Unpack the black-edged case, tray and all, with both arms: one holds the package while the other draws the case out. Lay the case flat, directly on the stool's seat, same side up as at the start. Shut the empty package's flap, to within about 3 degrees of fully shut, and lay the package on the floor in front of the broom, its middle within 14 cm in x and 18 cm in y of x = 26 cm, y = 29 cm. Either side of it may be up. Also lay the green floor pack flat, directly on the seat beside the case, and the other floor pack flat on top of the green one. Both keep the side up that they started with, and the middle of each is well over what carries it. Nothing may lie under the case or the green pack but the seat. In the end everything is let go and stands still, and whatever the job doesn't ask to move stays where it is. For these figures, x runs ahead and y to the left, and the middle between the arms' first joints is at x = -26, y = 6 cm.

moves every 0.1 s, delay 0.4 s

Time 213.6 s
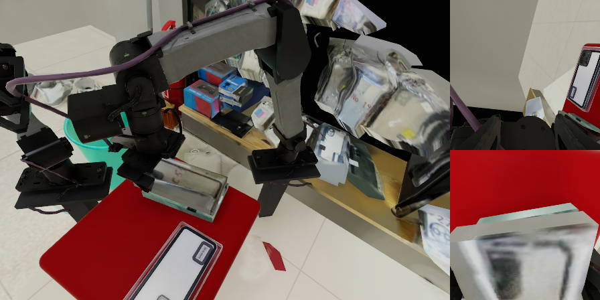C548 R473605326501600501538498592086 L436553310571516432469595490040

hold
R500498501
R500498501
R500498501
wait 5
R501504505503497499500
R502510509506495498500
R502512509506496498500
R500513508505496499500
R498510506504496500500
R496508504504497500500
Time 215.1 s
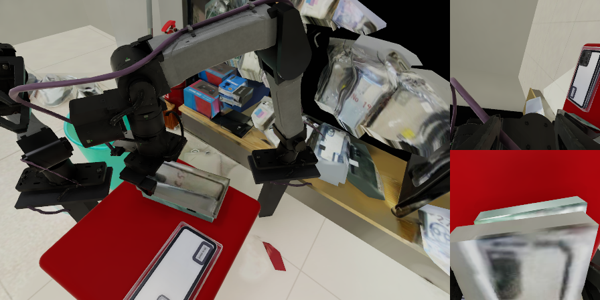C548 R475606325503600500538499593086 L436553310571516432469595490040

R496506504504497501514
R496505504503497500500
R497505504503497500500
R497505504503497500500
R497505504503498500500
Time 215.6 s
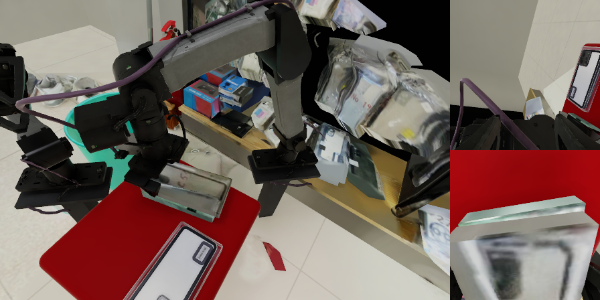C548 R476609326505600502537496593087 L436553310571516432469595490040

R498505502503498500500
R498502501501499500500
R499498501500499501500
R500492500499500502500
R500488500499500504500
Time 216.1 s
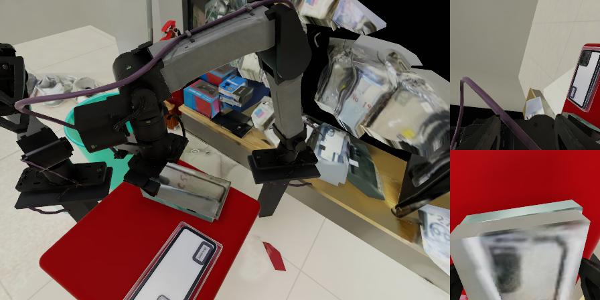C548 R475609327504600504535495594089 L436553310571516432469595490040

R500481500498500505500
R500475500497500507500
R500464499496500507500
R500454499496501507500
R512446504495501511500
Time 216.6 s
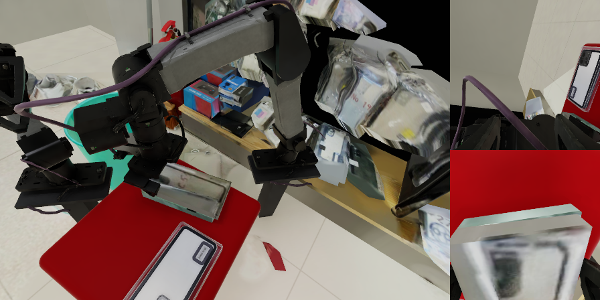C548 R475609327504600505534494594089 L436553310571516432469595490040

R526442511493501514500
R539441517492501517500
R540443517491501519500
R524462509493501514500
R510480502495500508500
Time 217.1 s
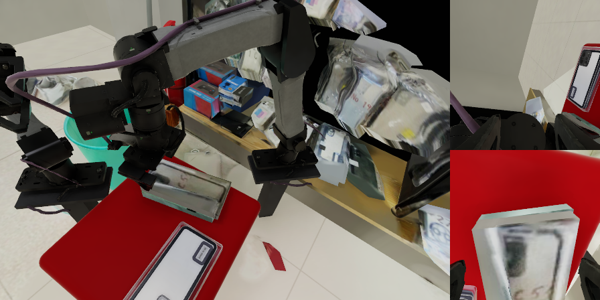C548 R475601327496600502534499594089 L436553310571516432469595490040

R501494497497500503500
R500499497
R499498497
R499498497498501502500
R499497497498501502500
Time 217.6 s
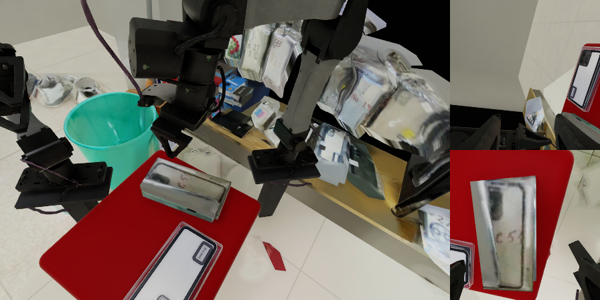C548 R486585333481598495533511594089 L436553310571516432469595490040

R500497497
R501497498
R501497498
R501497499
R501497499
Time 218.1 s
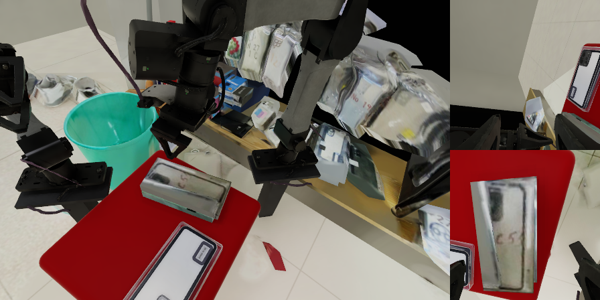C548 R486585333480598495533511594089 L436553310571516432469595490040

R501497500
R501497500
R501498500
hold
hold
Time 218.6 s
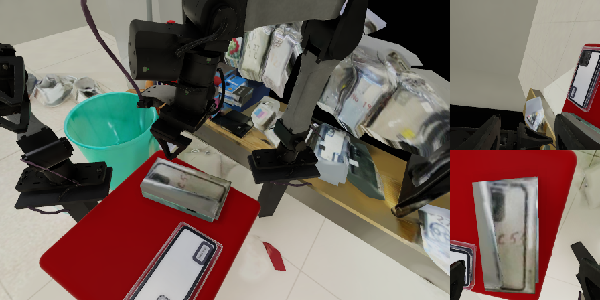C548 R486585332480598495533512593089 L436553310571516432469595490040

hold
hold
hold
hold
hold
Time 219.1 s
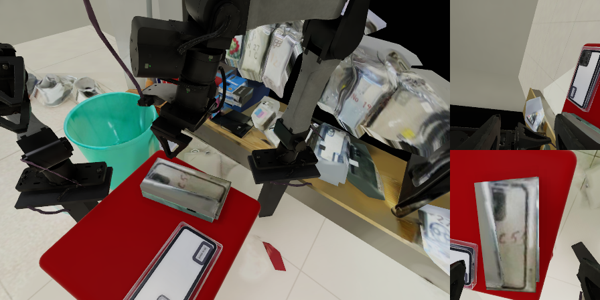C548 R486585332479598494534513593089 L436553310571516432469595490040

hold
hold
hold
hold
hold
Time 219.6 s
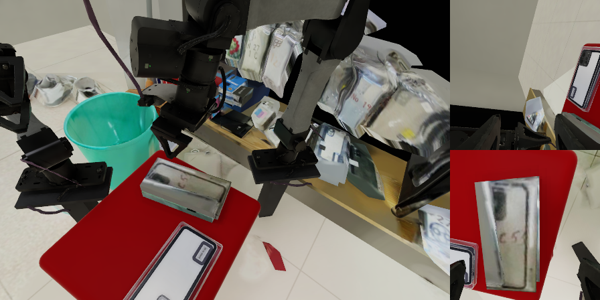C548 R486585332479598494534513593089 L436553310571516432469595490040

hold
